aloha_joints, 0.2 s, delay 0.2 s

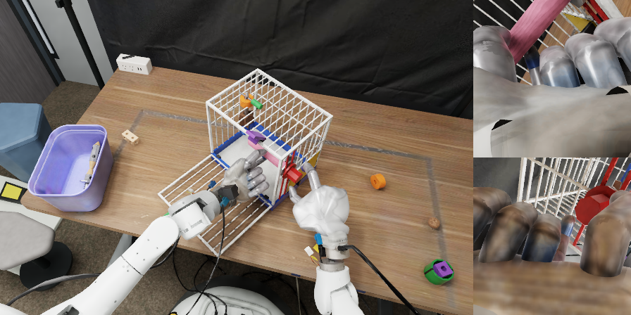R joints -74 -12 -7 -94 -80 12 -49, 511 -110 174, 80 51 -33, -54 35 -77, 50, tips -51 -140 220, -54 -209 221, -19 -163 137, 1 -168 131, 22 -172 125. L joints 58 17 25 -109 -80 16 32, 571 -9 180, 61 -67 42, 36 -24 -90, 21, tips -40 146 213, -42 192 217, -11 152 137, 10 155 132, 31 158 127. Camera 35 -43 880, 58 12 -80, 21 -98 0
[1.015, 0.296, 0.436, -1.910, -1.396, 0.278, 0.553, 0.22, -0.040, 0.146, 0.213, -0.042, 0.192, 0.217, -0.011, 0.152, 0.137, 0.010, 0.155, 0.132, 0.031, 0.158, 0.127, -1.289, -0.203, -0.126, -1.645, -1.396, 0.208, -0.857, 0.53, -0.051, -0.140, 0.220, -0.054, -0.209, 0.221, -0.019, -0.163, 0.137, 0.001, -0.168, 0.131, 0.022, -0.172, 0.125]

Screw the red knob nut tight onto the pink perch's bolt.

[1.015, 0.296, 0.436, -1.909, -1.396, 0.278, 0.553, 0.00, -0.040, 0.146, 0.213, -0.042, 0.191, 0.217, -0.011, 0.152, 0.137, 0.010, 0.155, 0.132, 0.031, 0.158, 0.127, -1.281, -0.197, -0.132, -1.641, -1.401, 0.202, -0.854, 0.45, -0.050, -0.141, 0.220, -0.054, -0.208, 0.221, -0.019, -0.163, 0.137, 0.001, -0.168, 0.131, 0.022, -0.172, 0.125]
